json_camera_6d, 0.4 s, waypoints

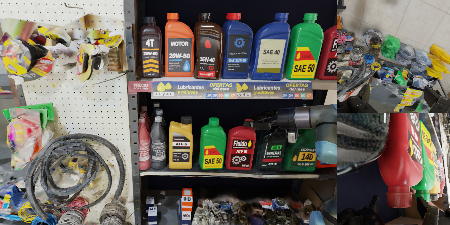R 319 32 937, -78 8 63, -58 32 -75, 65. L -587 57 349, -15 63 76, -95 13 -29, 88. Camera 614, 0 -92 -39
{"right": {"position": [0.319, 0.032, 0.937], "rotation": [0.254, 0.946, 0.201, -0.576, 0.315, -0.754], "gripper": 0.065}, "left": {"position": [-0.587, 0.057, 0.349], "rotation": [0.286, 0.763, -0.579, -0.947, 0.134, -0.292], "gripper": 0.088}}

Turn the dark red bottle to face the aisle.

{"right": {"position": [0.330, 0.032, 0.928], "rotation": [0.261, 0.945, 0.198, -0.583, 0.317, -0.748], "gripper": 0.066}, "left": {"position": [-0.587, 0.057, 0.349], "rotation": [0.286, 0.763, -0.579, -0.947, 0.133, -0.293], "gripper": 0.088}}
